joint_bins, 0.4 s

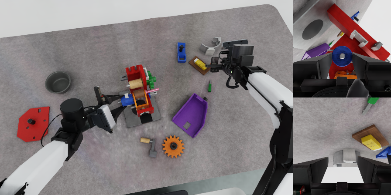R joints -8 124 87 -9 1 0, 555 -381 63, 68 -11 -72, 15 99 -1, 55. L joints -18 107 56 25 39 69, 420 45 120, 45 -83 -34, 68 7 73, 38. Camera 162 1 748, 38 -6 -92, -16 -99 0

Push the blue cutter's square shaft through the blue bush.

128 128 128 128 128 128 154 125 130 130 129 125 126 0
